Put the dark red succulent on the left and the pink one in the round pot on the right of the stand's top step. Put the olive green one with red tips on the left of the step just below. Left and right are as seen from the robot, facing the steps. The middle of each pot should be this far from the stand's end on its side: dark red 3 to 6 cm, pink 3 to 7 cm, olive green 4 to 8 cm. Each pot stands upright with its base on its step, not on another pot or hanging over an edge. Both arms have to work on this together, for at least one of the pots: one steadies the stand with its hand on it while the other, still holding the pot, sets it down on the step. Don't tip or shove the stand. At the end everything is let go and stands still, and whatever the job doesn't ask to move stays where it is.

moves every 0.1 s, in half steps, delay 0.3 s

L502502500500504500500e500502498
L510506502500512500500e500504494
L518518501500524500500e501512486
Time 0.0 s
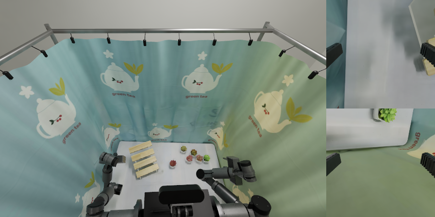C545 R617758355501583556494444583092e565733329 L413769364500596529600499506092e409758316

L526528499500534500500e501518478
L534536496500542502500e501522470
L543542490500550500500e502524464
L547546486500554498500e502526460
L551548482502556498500e502526456
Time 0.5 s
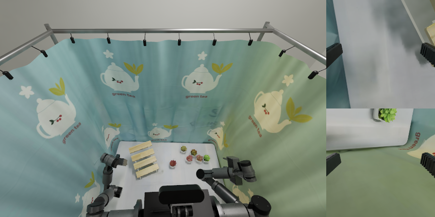C545 R617758355501583556494444583092e565733329 L418775362505596527598500479092e409761311

L553548479502558496500e502526454
L553546475504556494500e502524454
L553542473506552494500e502522454
L549536472504548492500e502518458
L545530476504542492500e502514466
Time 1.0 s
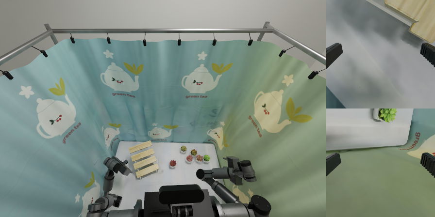C545 R617758355501583556494444583092e565733329 L432789356521596521572499430092e410768299

L537522480506534492500e501510470
L527514485506524494500e501508476
L516506495504512496500e503504488
L506500502e502500500
L502498506
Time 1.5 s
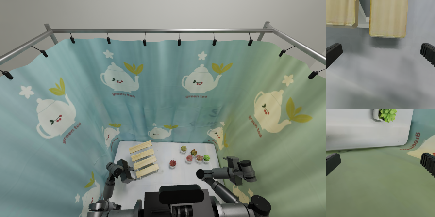C545 R617758355501583556494444583092e565733329 L442796349533593515543499410092e410772290

L502496506
L502496506
L500496506
L500496506
L500498504
hold
Re500502498
R498502502494500498500e498508494
R496502504486500495500e497514488
R496502504480502491500e497520482
R496502502475504485500e495528476
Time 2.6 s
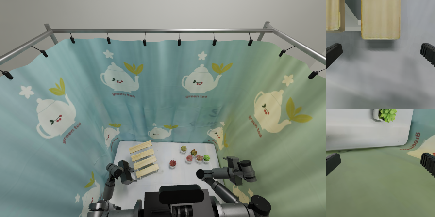C545 R617758355501583555495445583092e565734329 L443797348534593514539500408092e410772288

R494502502471506479500e495532472
R492498502471508475500e496534468
R490494500474510467500e496534466
R490490498476514459500e496536460
R486486497480514455500e498536458
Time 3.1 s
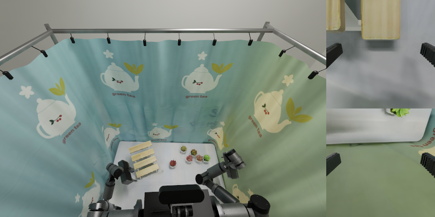C545 R616758356514592537493464593092e564740323 L443797349534593514539500408092e410772288

R480480499486514451500e498534460
R476476501493512448500e500532458
R472474501499510448500e500530460
R468474500504508452500e502526462
R468476500508504456500e502522466
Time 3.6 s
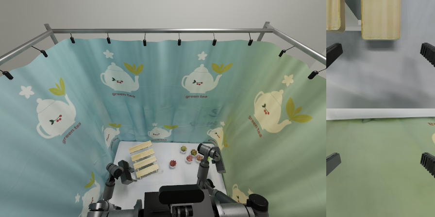C545 R611753357558580515497483599092e563750312 L443797349534593514539500408092e410772288

R472480501508502464500e501518472
R476486499507500474500e501512478
R484492499505498484500e503508486
R494498500502500494500e502504494
hold
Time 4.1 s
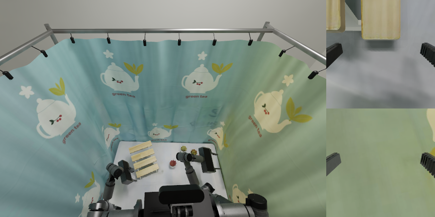C545 R603747357583553517495478597092e563755305 L443797349534593514539500408092e410772288

hold
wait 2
R502500502498498498500e500502496
R504502508494490496500e501506488
R507504514490482492500e503512476
R511508521487474487500e504518466
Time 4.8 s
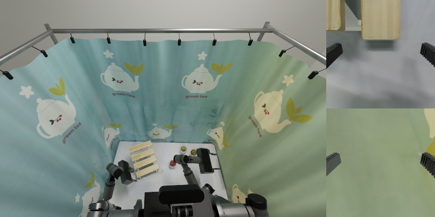C545 R602747357584551518493477597092e563756302 L443797349534593514539500408092e410772288

R511510527481468485500e504520456
R511508531477462481500e505520446
R508506532475458475500e507522436
R504506532473456471500e507520430
R499504530472454469500e508516424
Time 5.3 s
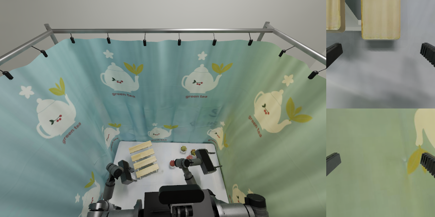C545 R604748363584544533466494594092e564760293 L443797349534593514539500408092e410772288

R493502530472452465500e508512418
R485500525472452463500e508508414
R479496521472452461500e508502414
R473492517474454459500e510496416
R469492511476456459500e510492420
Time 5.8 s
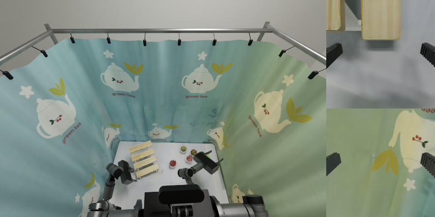C545 R604749371577532556436528572092e566763276 L443797349534593514539500408092e410772288

R468490506478460459500e508488424
R466490504480464461500e505484432
R466490502484468465500e505482438
R468490498488472469500e507484446
R472492497491478474500e506486456
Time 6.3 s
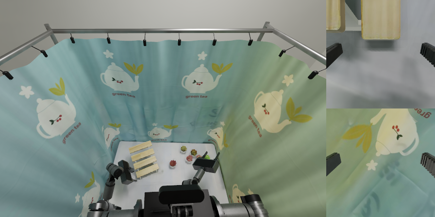C545 R595745375558520579435569530092e568762254 L443797349534593514539500408092e410772288

R480494497493484482500e504488468
R488498497495490488500e501492482
R494500500e502496492
hold
hold
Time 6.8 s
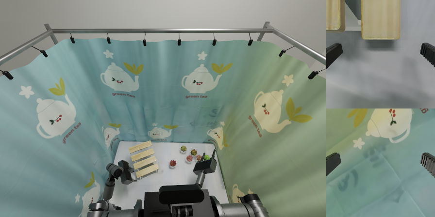C545 R589743375547516587446583514092e569759244 L443797349534593514539500408092e410772288

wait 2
R500498502e502502500
R496494506502496494500e502502502
R491490514503492488500e504504500
R487484521501490482500e504506506
R483478527501486476500e504506508
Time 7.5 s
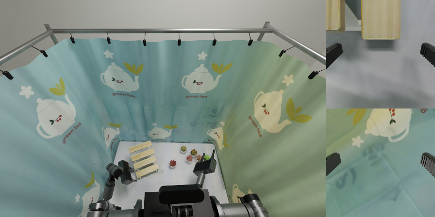C545 R588743375546515588448584513092e569758243 L443797349534593514539500408092e410772288

R474476533503482470500e508508506
R468474536504480464500e510510508
R462474536504478458500e509510510
R456476536504476456500e511510511
R448480537502474450500e511512513
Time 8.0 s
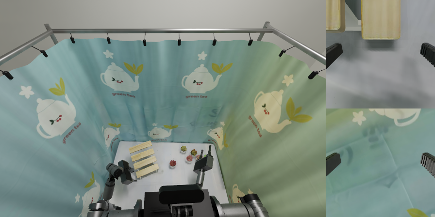C545 R582737382534502594469595509092e571760244 L443797349534593514539500408092e410772288

R440486535503474446500e511512515
R436494531505472446500e513512515
R433502527505470442500e515512515
R429514521505470440500e515514515
R427524514505470440500e517514515
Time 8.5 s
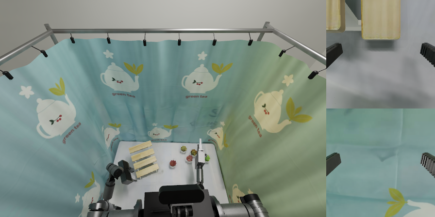C545 R569733390511490599509599509092e574763247 L443797349534593514539500408092e410772288

R427536508505468438500e517514517
R430548503505466438500e519514517
R436556495507466440500e517512517
R443566487507466442500e517512517
R449572481507466446500e517512517
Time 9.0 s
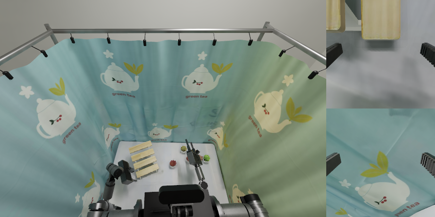C545 R547741394471490595560575526092e578766251 L443797349534593514539500408092e410772288

R457578476507466448500e517510517
R466580468504466450500e517510515
R474582465504466454500e517510515
R482580461504468458500e515508515
R490576457504468464500e515508513
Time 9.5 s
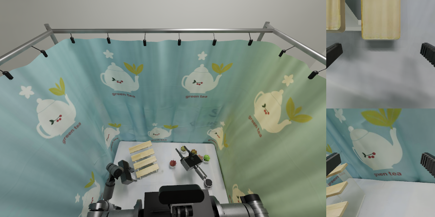C545 R535759389443505582577540550092e582769255 L443797349534593514539500408092e410772288

R496570458504470468500e515508513
R500562460503472472500e513506513
R504556460501474474500e511506513
R508546462501478480500e509504510
R508538468501480484500e508504508
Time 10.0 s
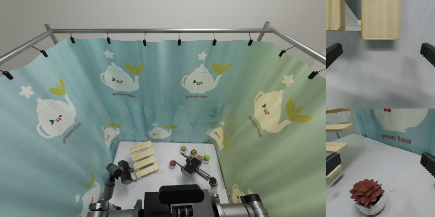C545 R531781377426527561566510575092e587771259 L443797349534593514539500408092e410772288

R507530474501484488500e508504508
R507520482502490492500e506502504
R502510490500494496500e502500502
Re500500502
hold
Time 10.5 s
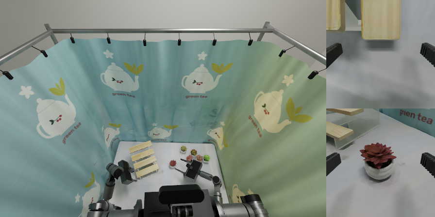C545 R533790369422537550554501584092e589772261 L443797349534593514539500408092e410772288

hold
hold
hold
R498512504500500500485 L502500500500500500479
R494522506502500500485 L500498500500500500479
R492526506502500500492 L500498500500500500488
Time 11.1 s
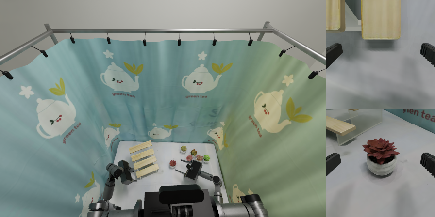C545 R533791368421538548552500585092e589772261 L443797349534593514539500408092e410772288

R492526504
R492526504
R494526506
R494526506
R492524506
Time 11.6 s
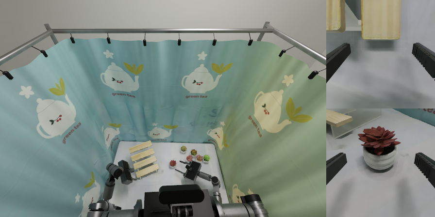C545 R532798369421539548552500585078e589772262 L443797349534593514540500408073e410772288

R496514504
R492508506 L502506502
R486506509 L506510504
R483506511 L508510502e514504499
R486506509 L506508502e514504499
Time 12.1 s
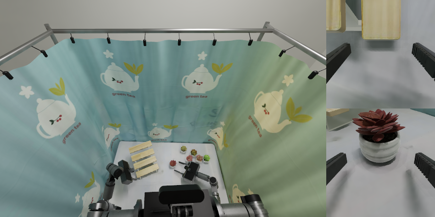C545 R531804371421539548552500585078e588772263 L443797349534593515540500408072e410772288

R486506507 L506508502
R488506507 L504508502
R490504507 L504506500
R492504506 L504506500
R492502506 L504506502
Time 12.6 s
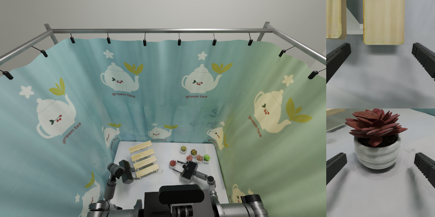C545 R527805373421538549553500585078e587772265 L444799350534593515540500408072e412773288

R492502506 L502504502
R492504506 L502504500
R494504504 L502504500
R494502504 L502504502
R494502504 L502504502
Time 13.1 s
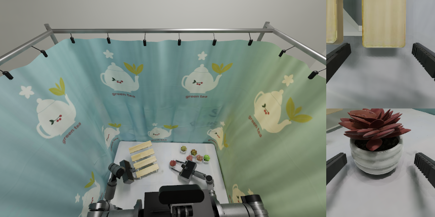C545 R525806375421538549553500585078e586772266 L445800350534593515540500408072e412773287

R496502504 L502504500
R496502502
R496500502 L502502500e512500503
R496500502 Le512500505
R496502504 L504502502
